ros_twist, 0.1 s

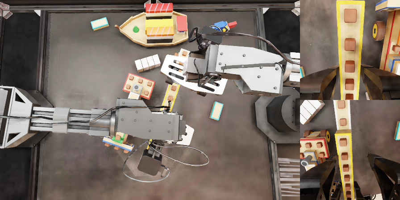R 84 -80 187, 7 4 -100, -37 -93 -7, 50. L -29 -18 140, 0 1 -100, 34 94 1, 31. Camera -29 15 697, 13 0 -99, -1 -100 0

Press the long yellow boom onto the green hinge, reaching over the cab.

right_twist: {linear: {x: -0.067, y: -0.063, z: 0.019}, angular: {x: 0.04, y: -0.29, z: 0.09}}
right_gripper: {position: 0.051}
left_twist: {linear: {x: 0.013, y: 0.032, z: 0.036}, angular: {x: 0.00, y: 0.00, z: 0.00}}
left_gripper: {position: 0.000}
